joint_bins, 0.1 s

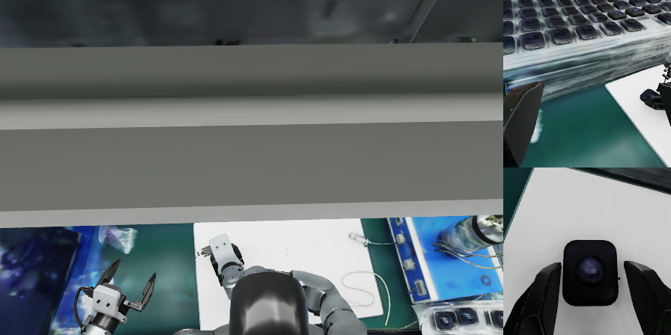R joints -55 1 69 9 78 25 -68, 237 106 19, 62 25 -75, 38 -92 1, 46. L joints 11 19 79 -41 -23 50 -83, 156 288 195, 91 -33 -25, -34 -94 1, 82. Camera 43 46 1050, 39 -1 -92, 1 -100 2

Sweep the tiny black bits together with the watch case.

131 123 126 123 128 126 125 141 128 128 128 128 128 128 128 255
